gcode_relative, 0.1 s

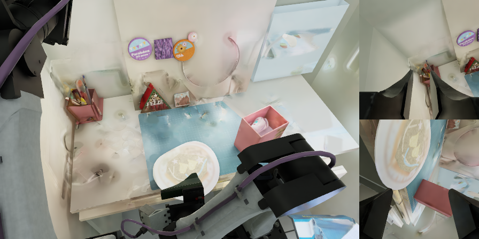R 121 -55 73, 88 -5 -47, 47 -2 88, 86. L 342 161 484, 98 -15 -16, -20 -89 -41, 26. Camera -114 32 702, 60 -13 -79, -22 -98 -1

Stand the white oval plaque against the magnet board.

T1 G91 G1 X-1.5 Y0.5 Z-9.9 A-0.5 B-0.2 C0.2 S86.5
T2 G91 G1 X0.0 Y0.0 Z0.0 A0.0 B0.0 C0.0 S25.9
